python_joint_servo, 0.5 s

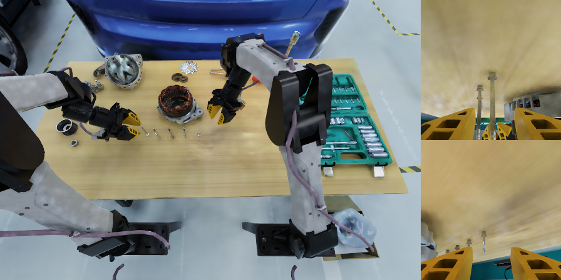R joints 19 144 125 -88 -30 64, 372 -14 53, -39 39 -83, -75 -66 4, 30. L joints 23 114 74 -61 37 -71, 329 259 53, 9 -62 -78, 99 14 0, 31. Camera 59 5 557, 41 0 -91, 1 -100 0
right.servo_j([0.327, 2.505, 2.178, -1.534, -0.518, 1.113])
right.gripper.move(0.030)
left.servo_j([0.395, 1.995, 1.293, -1.072, 0.652, -1.245])
left.gripper.move(0.031)

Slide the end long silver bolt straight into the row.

right.servo_j([0.322, 2.482, 2.183, -1.536, -0.505, 1.102])
right.gripper.move(0.031)
left.servo_j([0.347, 1.989, 1.248, -1.021, 0.675, -1.299])
